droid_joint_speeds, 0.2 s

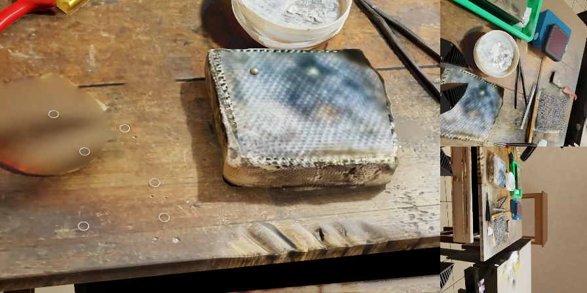R joints 21 -30 -95 -146 -51 77 66, 264 -445 230, 89 37 -25, 38 -93 -1, 94. L joints 71 154 88 -62 87 57 -16, 673 70 150, 46 -48 -75, -71 -70 1, 19. Camera 1 -2 708, 66 5 -75, 23 -96 14

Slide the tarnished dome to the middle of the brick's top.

[0.00, 0.00, 0.00, 0.00, 0.00, 0.00, 0.00, 0.00, 0.07, 0.27, -0.06, 0.12, 0.11, -0.05, 0.17, 0.81]
